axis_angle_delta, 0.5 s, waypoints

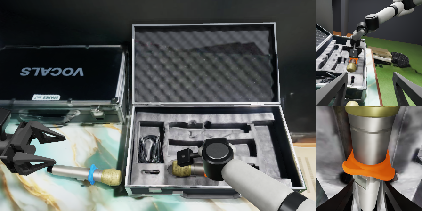R 471 -217 50, 0 -18 -98, 100 3 -1, 37. L 416 185 266, -1 -100 -4, -98 0 18, 61. Camera 191 -84 785, 56 7 -83, 6 -100 -4

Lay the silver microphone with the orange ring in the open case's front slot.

right position: 0.2 0.0 4.9; gripper: 4.0
left position: 0.0 0.0 0.0; rotation: 0.41 0.91 -0.08 0.5; gripper: 6.2
